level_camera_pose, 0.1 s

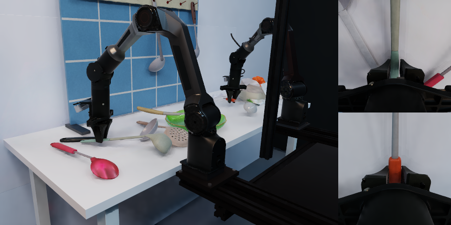R 331 321 1405, -3 99 10, -95 0 -30, 18. L -222 328 857, -4 100 1, -25 0 -97, 19. Camera 358, 0 27 96, 100 -1 0
R583580601497599510405500470018 L445582464496600501475500403019

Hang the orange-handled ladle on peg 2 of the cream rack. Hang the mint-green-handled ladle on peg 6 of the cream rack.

R581566601494599515405499468000 L445566467490600502473499404000
